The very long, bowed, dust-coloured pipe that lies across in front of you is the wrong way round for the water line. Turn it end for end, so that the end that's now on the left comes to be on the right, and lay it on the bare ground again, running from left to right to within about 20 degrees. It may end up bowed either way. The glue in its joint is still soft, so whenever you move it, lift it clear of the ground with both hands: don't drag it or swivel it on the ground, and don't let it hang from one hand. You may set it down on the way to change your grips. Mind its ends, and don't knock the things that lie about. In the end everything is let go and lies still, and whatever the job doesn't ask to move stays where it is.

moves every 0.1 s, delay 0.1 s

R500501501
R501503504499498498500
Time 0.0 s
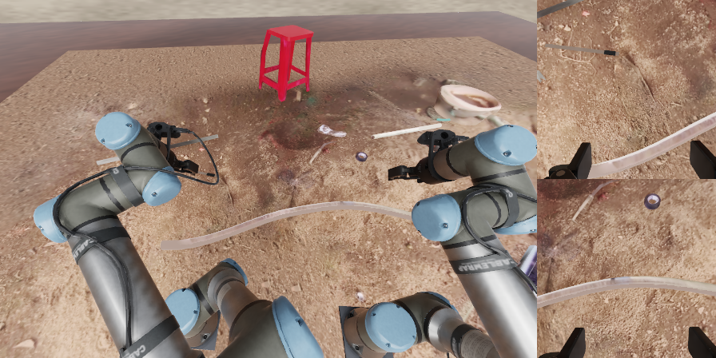C550 R610632365501587549600503492087 L429636374503589546600501493088

R503507509498495496500
R505511514496492494500
R507514519495490493500
R508518523494488491500
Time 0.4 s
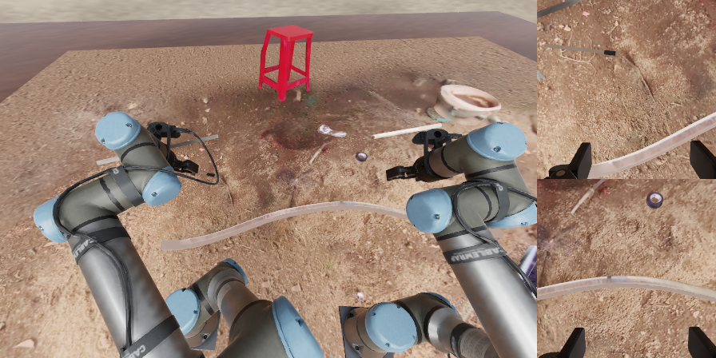C550 R611635368503589546600497500087 L429636374503589546600501493088

R510523526493486490500
R512527528492484489500
R515531529491483489500
R517535530490481489500
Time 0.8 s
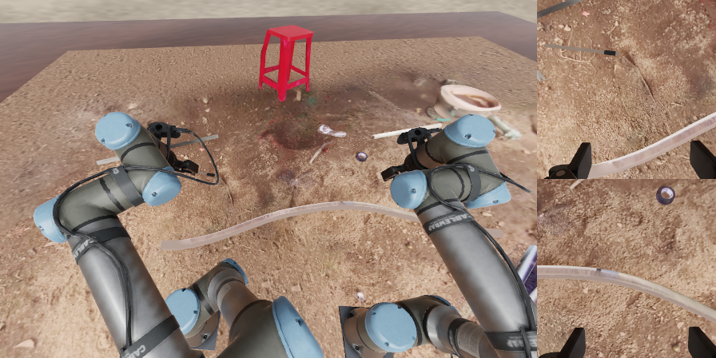C550 R615644377507592538597485519087 L429636374503589546600501493088

R520539530489480490500
R522543530488478491500
R524546528487478491500
R525549526487477492500
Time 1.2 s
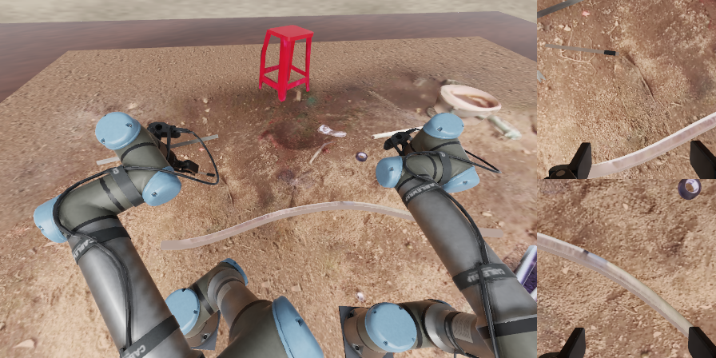C550 R622659388510596527586478546087 L429636374503589546600501493088

R526552524487477493500
R527554521487476495500
R528555517486477496500
R528555514486477497500
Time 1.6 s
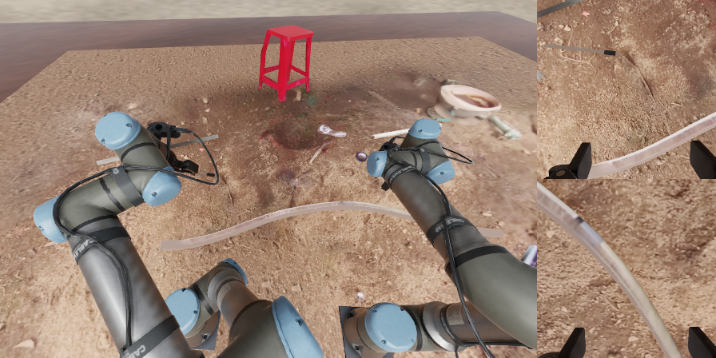C550 R631679397512598514566482573087 L429636374503589546600501493088

R527555511487478498500
R526553508488479500500
R525550505489481501500
R523546502490483501500
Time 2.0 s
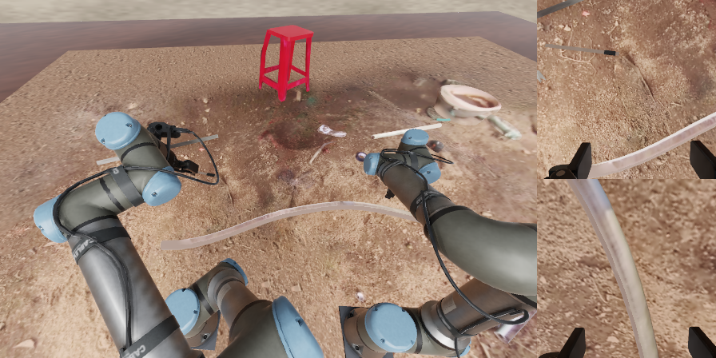C550 R641699400512599500542494590087 L429636374503589546600501493088

R519542501491485501500
R517536499492487501500
R514529499494490502500
R511521499496493501500
